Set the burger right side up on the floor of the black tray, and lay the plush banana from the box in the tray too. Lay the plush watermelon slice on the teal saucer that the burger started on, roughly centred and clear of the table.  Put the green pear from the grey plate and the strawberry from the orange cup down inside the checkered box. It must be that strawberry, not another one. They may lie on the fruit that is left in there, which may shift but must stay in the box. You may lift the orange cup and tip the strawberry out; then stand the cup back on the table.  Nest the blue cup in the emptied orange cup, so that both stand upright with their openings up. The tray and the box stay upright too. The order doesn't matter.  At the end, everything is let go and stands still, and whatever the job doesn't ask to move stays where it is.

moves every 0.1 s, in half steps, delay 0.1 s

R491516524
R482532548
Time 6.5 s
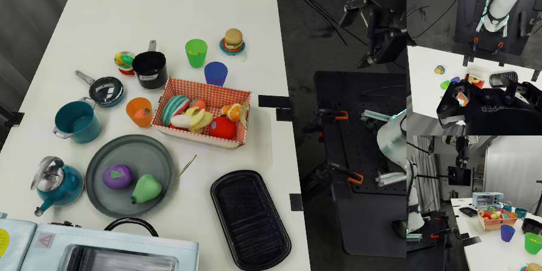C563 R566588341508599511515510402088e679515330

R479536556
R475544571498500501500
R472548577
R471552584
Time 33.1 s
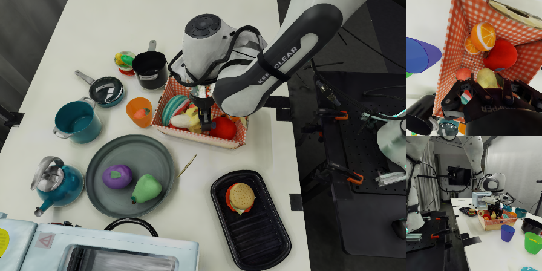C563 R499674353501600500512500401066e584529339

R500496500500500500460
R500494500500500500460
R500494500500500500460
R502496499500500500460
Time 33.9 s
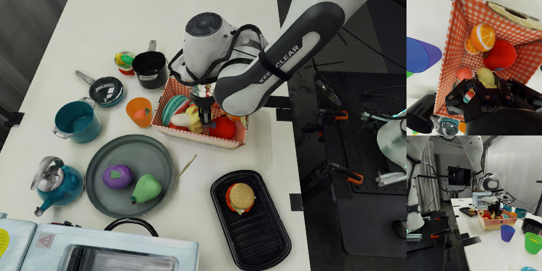C563 R499673353500600500512500401044e585528339

R533442496
R527412496501502497490
R521392497502502495490
R522370485503508488490
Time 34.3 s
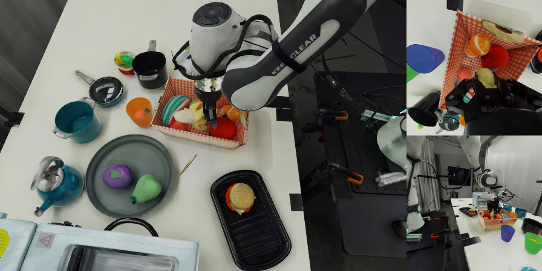C563 R502665352500600499512499401044e590523339

R527358472504514480490
R534380454506516480490
R534406440509514481490
R536434435509514482490
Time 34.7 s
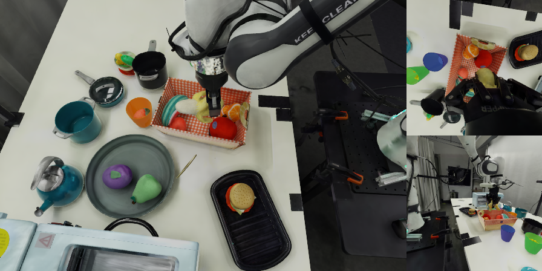C563 R506646346507600498506497400044e600516336

R526462457509510485490
R527478454509510485490
R531486448510512484490
R536488435510512484490
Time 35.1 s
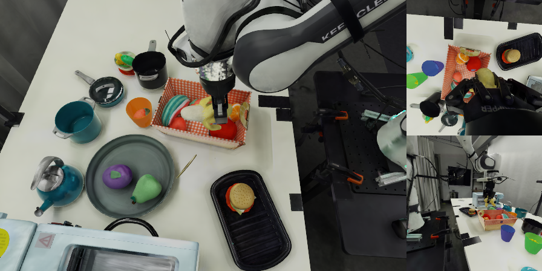C563 R511640337513599498501498400044e605514333

R527488448509510487490
R529488445509510487490
R533490443509512487490
R539492431510512484490
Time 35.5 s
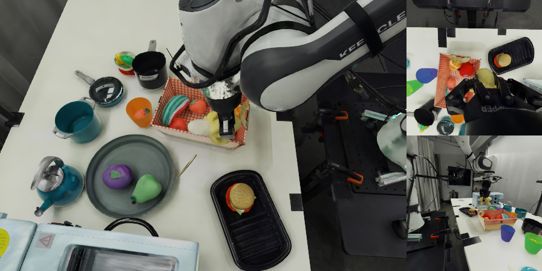C563 R515639326519598498497499400044e606513331

R529494445508510488490
R530494440508510488490
R532492437508512488490
R538492425507514486490
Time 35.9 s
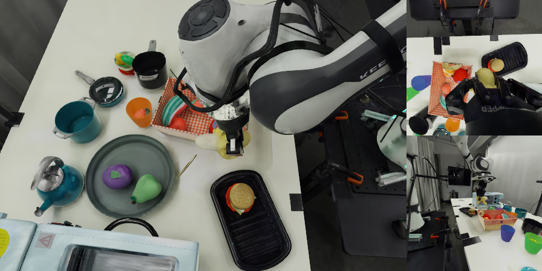C563 R521639317525597500493501400044e606513329

R529492438506512489490
R530490436505514487490
R530490431505514487490
R534490421506516484490
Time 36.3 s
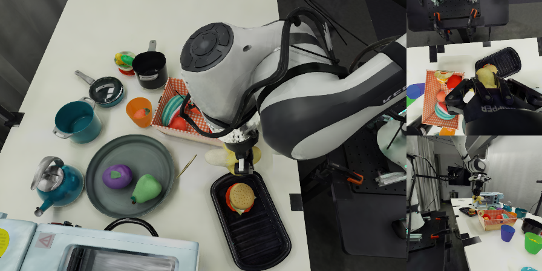C563 R526639307530595500489503401044e607513327

R522490437506512489490
R522492433506512489490
R525494429505514487490
R528496419506516484490
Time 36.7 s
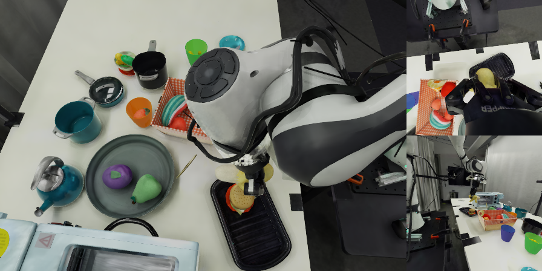C563 R532638296535594499485505401044e607513325

R518498434505512487490
R516506431507512486490
R517516428506514484490
R523524417507516481490
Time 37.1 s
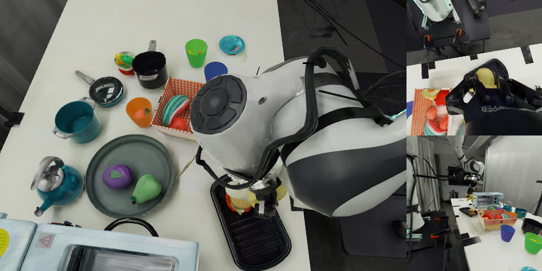C563 R537638286540592498480506402044e607513323

R514522434506512484490
R511538438506512484490
R509554443506514484490
R512568440507516481490
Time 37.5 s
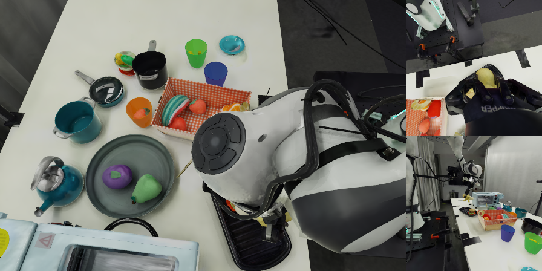C563 R542641277545589497476508403044e603515320

R502556453507512486490
R492570464505512487490
R486582474505514487490
R482592480505514487490
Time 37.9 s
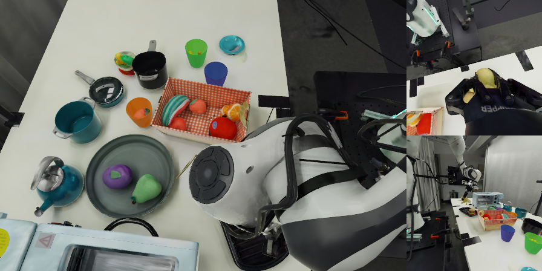C563 R546649272552586496473512404044e597520317

R481582482506512489490
R479576488505512491490
R477566489506510493490
R476560491504510494490
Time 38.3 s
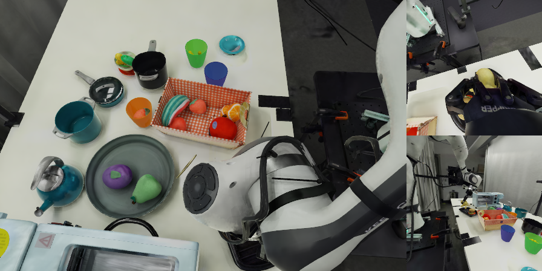C563 R546660270556583494470514406043e590525316

R477552493505508496490
R478548495505508496490
R480542494505508496490
R480538496504508498490
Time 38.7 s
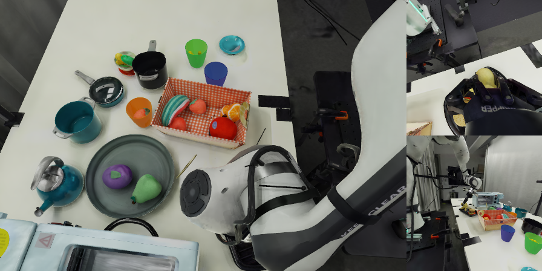C563 R546666270557582494469515406043e586529315

R480536496504508498490
R480534496504506498490
R483534497505506497490
R483530497505506497490
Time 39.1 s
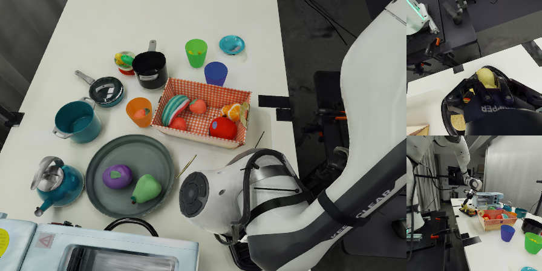C563 R546669270558581493468515406043e584531314

R483524497504506498490
R481520498504506498490
R481516498504506498490
R481516498504504498490
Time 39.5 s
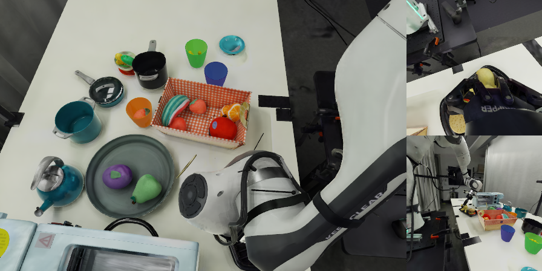C563 R546670270558581493468515407043e583532314

R483516497504504498490
R486514498
R493510499
R497504499
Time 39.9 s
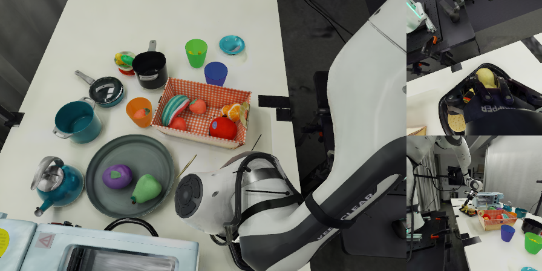C563 R544672269558581492466516407043e582534314

hold
hold
hold
hold
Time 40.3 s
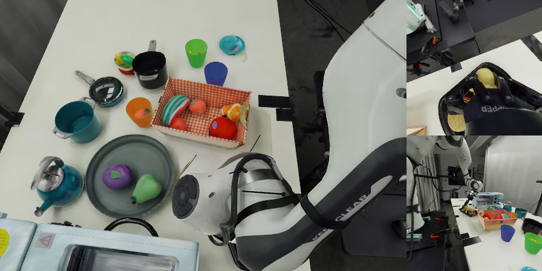C563 R543672269559581492465517408043e581534314

hold
hold
hold
hold
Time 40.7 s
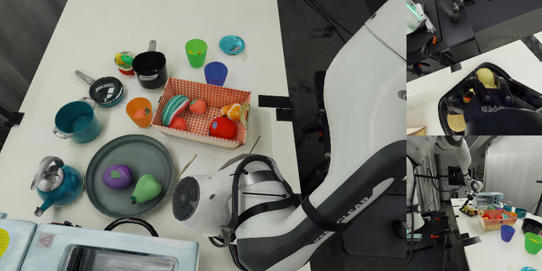C563 R543672269559581493466517408043e581535313

hold
R502500504500500500522
R502500504500500500522
R502498504500500500522
R500498504501500502515
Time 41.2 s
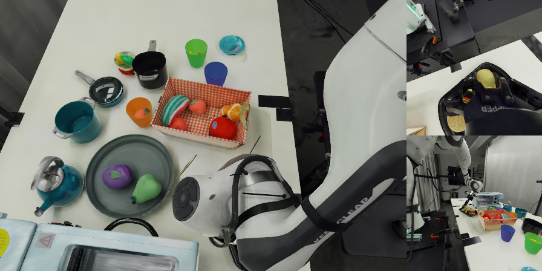C563 R544672269559580493466517408054e581534313

R498462505500494504506
R498428505499488507500
R488394521497472512500
R480370538495460518500
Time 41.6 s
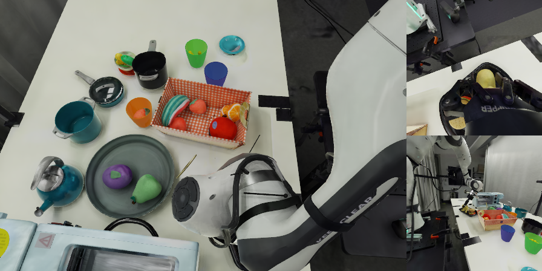C563 R543670269558581494468516407065e583533313

R470382558495454518500
R466404571495456518500
R470432573494460516500
R470456582493462514500
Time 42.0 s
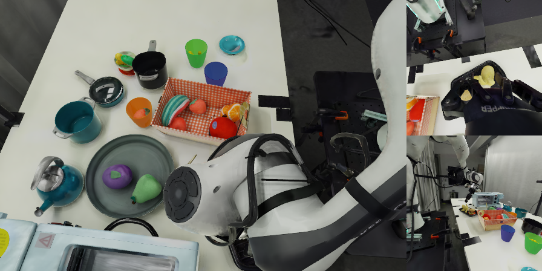C563 R536654275551586504486513402065e590526315

R466470588495462513500
R469478585494464511500
R463482583493462514500
R459486583492460517500
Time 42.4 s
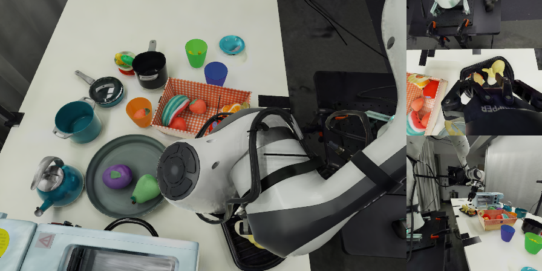C563 R530651287545589511503511401065e592523318

R459488578492462517500
R460488580492462517500
R456488582492460517500
R461488578492462517500
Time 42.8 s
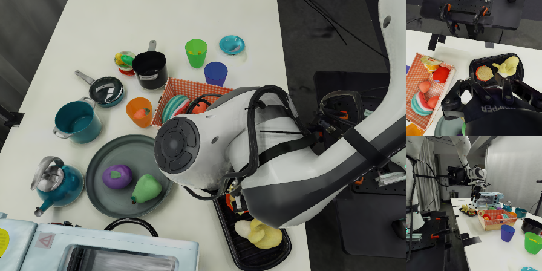C563 R523650298536592516519509402065e593522321

R459488578492462517500
R458488581493460519500
R460488576492462517500
R461486578492460517500
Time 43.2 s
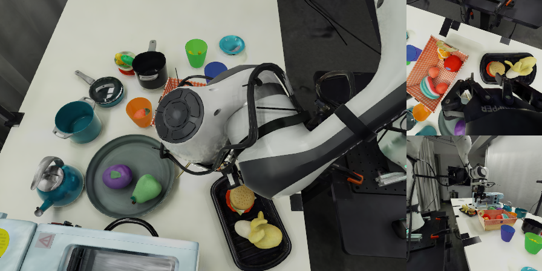C563 R515650310526595519535509407065e594521324

R459486578493458519500
R461486573495460518500
R462486575495460518500
R460486576494460516500
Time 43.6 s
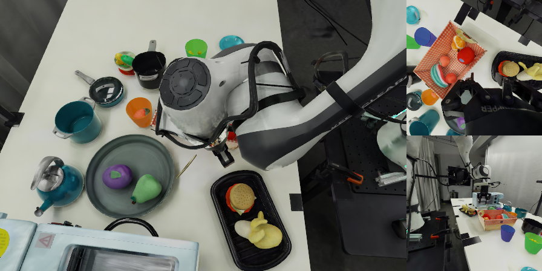C563 R507649321516597520551510414065e595520327

R463486572494462516500
R460486576494460516500
R458486577495458518500
R460486571494460516500
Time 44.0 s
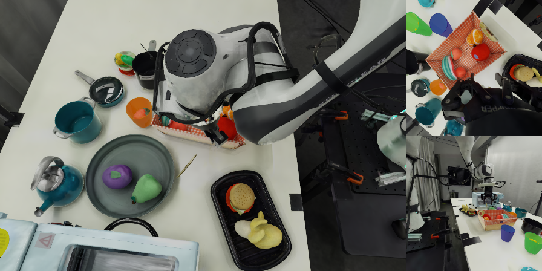C563 R499649332506598520564512424065e595519330

R461486573495460518500
R457486575495458518500
R459488569495460518500
R458492572497460517500
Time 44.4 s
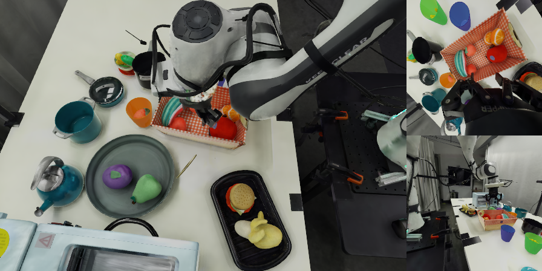C563 R492648344495598517576515437065e595519335

R457496568494460516500
R458500561493464514500
R467502539494472511500
R468508526493478510500
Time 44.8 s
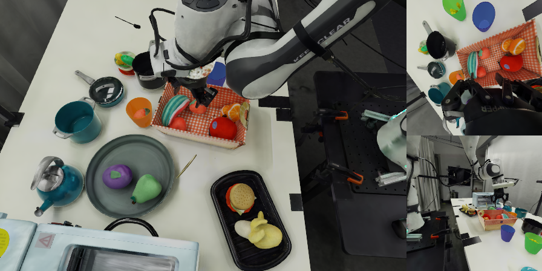C563 R487647356486598515584520450065e595520339

R467512515493482508500
R466514513493486508500
R467514515494488507500
R471512513494490507500
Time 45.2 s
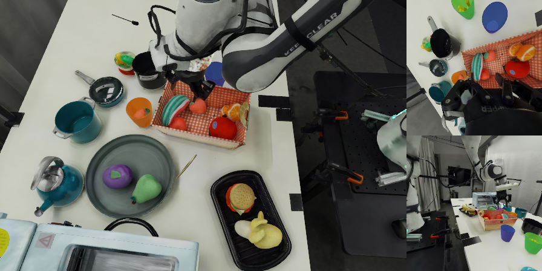C563 R484649360483598513587522457065e593521342

R471508509494490507500
R474506505494490507500
R474506505494492507500
R475506507494492507500
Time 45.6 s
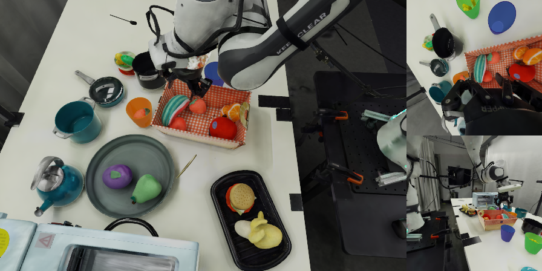C563 R482651363481597513589523460065e591523343

R478504504494494505500
R480502500494494505500
R483498497494496505500
R486496493494496505500
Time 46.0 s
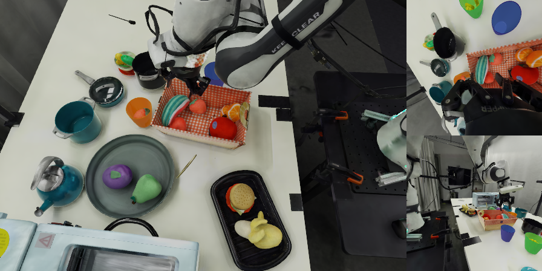C563 R481652365480597512589523461065e590524344

R488496492494496505500
R488496492495496504500
R489498496
R493500499
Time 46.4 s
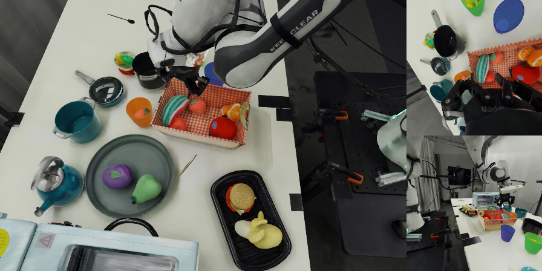C563 R480651364479597510589523462065e590524345

R497500497
hold
hold
hold
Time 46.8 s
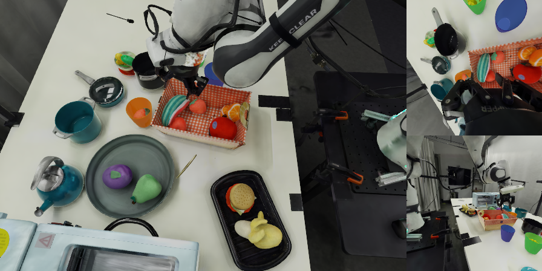C563 R479651364478597509589524462065e590525346

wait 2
R497530499
R495560498
R493560499
R492572502
R491572504
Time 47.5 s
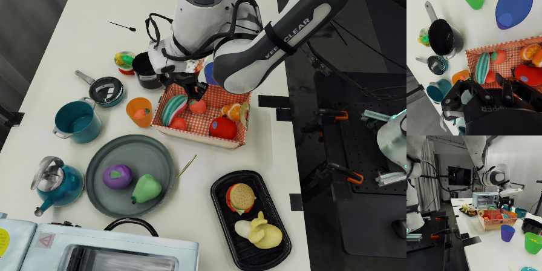C563 R479658363478597508590523462065e587527346

R493554508
R495552509
R499546507
R501542506507500501500
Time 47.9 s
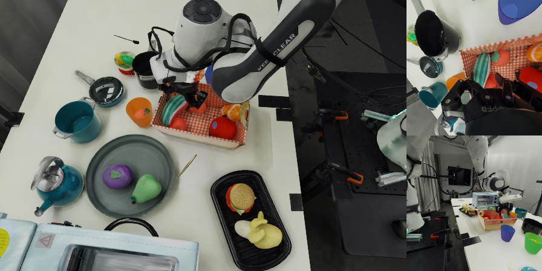C563 R479667363478597507590523462065e582532348

R503538505507500501500
R504534505
R506530504
R504524505
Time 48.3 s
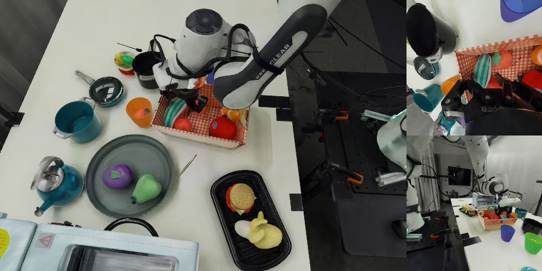C563 R479672363478597507590523463065e580535348

R504520505
R506520504
R506520504
R506518504
